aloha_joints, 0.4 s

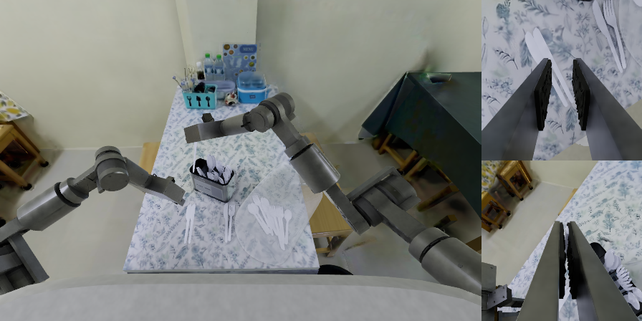R joints 157 -104 -126 -59 37 68 17, 620 148 351, 50 61 -62, 56 -77 -30, 2. L joints -114 -71 142 -110 -35 86 -35, 487 222 153, 16 -34 -93, -42 -87 25, 16. Torso joints 359. Base. Head 0 49. Camera 61 2 868, 66 0 -76, 0 -100 0
[-1.996, -1.237, 2.483, -1.912, -0.605, 1.496, -0.616, 0.17, 2.739, -1.815, -2.199, -1.030, 0.648, 1.183, 0.296, 0.02, 0.359, 0.000, 0.000, 0.000, 0.000, 0.850]

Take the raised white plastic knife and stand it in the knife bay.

[-2.011, -1.436, 2.574, -1.681, -0.446, 1.730, -0.995, 0.16, 2.770, -1.836, -2.262, -1.003, 0.549, 1.121, 0.072, 0.00, 0.359, 0.000, 0.000, 0.001, 0.000, 0.847]
